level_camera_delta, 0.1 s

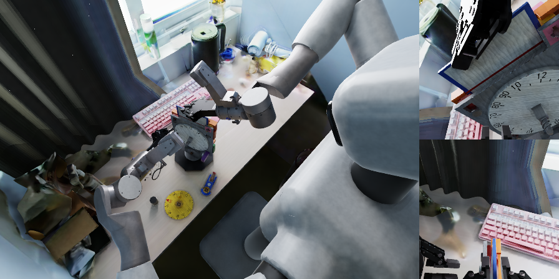R -75 536 441, -78 50 39, 46 2 89, 12. L -121 604 393, 38 35 86, 64 57 -52, 13. Camera 798, 0 85 52, 100 0 0

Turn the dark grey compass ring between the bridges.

R502487499500500500499 L500500500500500500501
